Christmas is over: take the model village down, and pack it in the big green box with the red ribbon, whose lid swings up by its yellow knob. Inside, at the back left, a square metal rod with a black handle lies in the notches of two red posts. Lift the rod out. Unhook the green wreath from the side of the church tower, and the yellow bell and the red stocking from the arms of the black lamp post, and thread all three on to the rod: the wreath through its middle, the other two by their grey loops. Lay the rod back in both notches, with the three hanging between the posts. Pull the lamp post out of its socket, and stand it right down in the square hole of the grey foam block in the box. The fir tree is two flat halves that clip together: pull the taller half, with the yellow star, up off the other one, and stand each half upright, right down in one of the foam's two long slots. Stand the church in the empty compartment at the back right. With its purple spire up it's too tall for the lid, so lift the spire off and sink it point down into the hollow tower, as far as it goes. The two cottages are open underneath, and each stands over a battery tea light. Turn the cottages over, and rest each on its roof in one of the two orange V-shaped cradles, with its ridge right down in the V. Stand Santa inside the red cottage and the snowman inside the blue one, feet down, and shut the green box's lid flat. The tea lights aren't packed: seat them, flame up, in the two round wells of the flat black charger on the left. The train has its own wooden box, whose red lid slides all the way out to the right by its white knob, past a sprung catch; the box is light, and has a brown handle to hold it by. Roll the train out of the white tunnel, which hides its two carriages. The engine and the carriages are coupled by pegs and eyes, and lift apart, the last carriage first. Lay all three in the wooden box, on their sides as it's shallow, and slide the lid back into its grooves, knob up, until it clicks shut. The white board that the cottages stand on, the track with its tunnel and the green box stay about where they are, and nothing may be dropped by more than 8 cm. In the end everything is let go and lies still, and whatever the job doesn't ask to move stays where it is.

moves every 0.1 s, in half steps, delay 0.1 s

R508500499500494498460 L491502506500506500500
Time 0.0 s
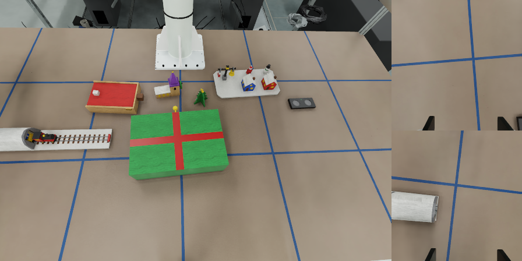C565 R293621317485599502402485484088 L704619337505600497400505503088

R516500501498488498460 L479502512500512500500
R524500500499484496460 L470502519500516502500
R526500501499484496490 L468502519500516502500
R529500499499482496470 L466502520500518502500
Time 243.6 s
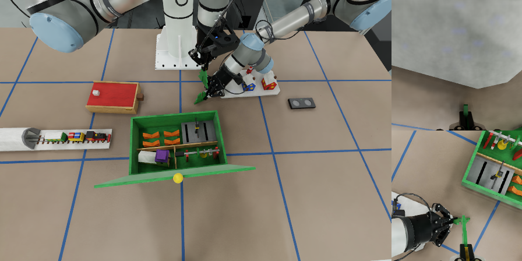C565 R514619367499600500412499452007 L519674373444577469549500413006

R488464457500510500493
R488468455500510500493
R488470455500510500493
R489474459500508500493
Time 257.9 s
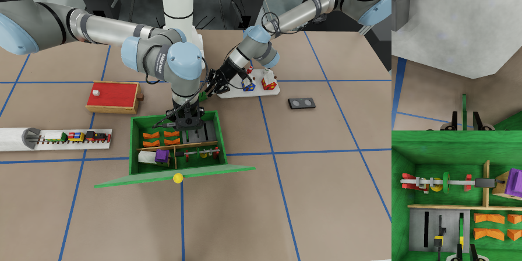C565 R496645323500600498402500483015 L524663376444577469549500413026

R438450497493480495500 L513432505503500492500
R444466496492482497500 L506450501506500491500
R448474496494484497500 L502462498506500489500
R450478495494484497500 L500466498506500489500
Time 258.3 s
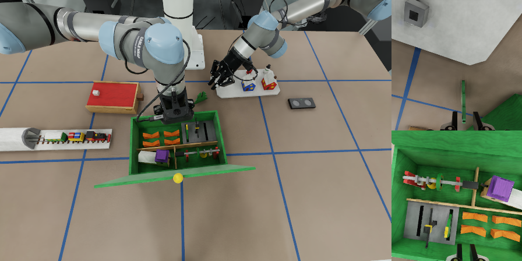C565 R488639323502600495403501474015 L526655377447579471549500413026

R452480495494486497500 L498468498506500489500
R454482496494486497500 L496470497506500489500
R456482496492486497500 L493476495506500489500
R456482496492486497500 L491484494506500487500
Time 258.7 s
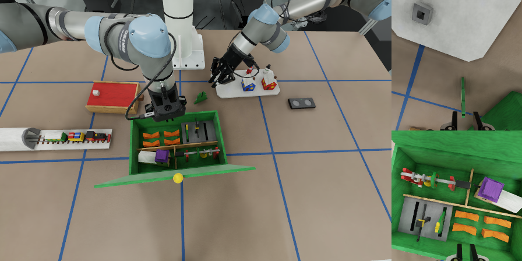C565 R483636323504600493405502468015 L526652377451583473549500413026

R456482496492484497500 L489490492506500487500
R454482496492484497500 L487494492509500485500
R454480496494484497500 L487496492509498485500
R454480496494486497500 L487498492509498485500
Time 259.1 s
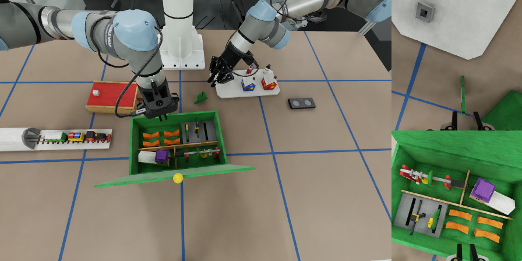C565 R477634322506599491407502462015 L524651376456586476549500413026

R454480496495486495500 L487498492509498485500
R456482496495486495500 L487498492506500487500
R456482496495486495500 L485498491506500487500
R456482496494486497500 L485498491506500487500
